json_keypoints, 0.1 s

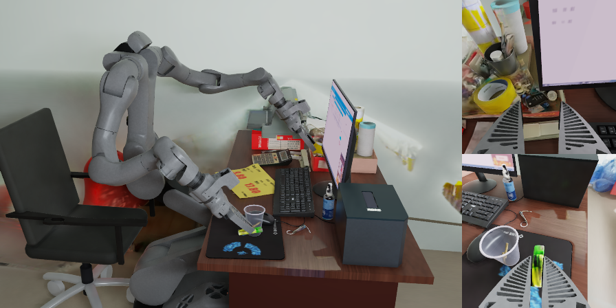R 454 -419 70, 64 23 -73, 32 -95 -2, 20. L 689 319 105, 61 4 -79, -1 -100 -6, 72. Camera 548 -1760 810, -11 93 -34, 99 11 0
{"right": {"points": [376.6, -446.6, 157.7, 447.4, -400.2, 70.4, 460.0, -437.9, 69.6]}, "left": {"points": [615.1, 314.4, 199.8, 688.6, 273.4, 102.8, 689.1, 365.1, 107.9]}}

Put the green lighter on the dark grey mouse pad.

{"right": {"points": [370.2, -452.4, 132.8, 434.2, -413.1, 38.1, 444.2, -439.9, 38.0]}, "left": {"points": [621.8, 311.3, 201.5, 694.9, 270.3, 104.2, 695.5, 361.6, 109.1]}}
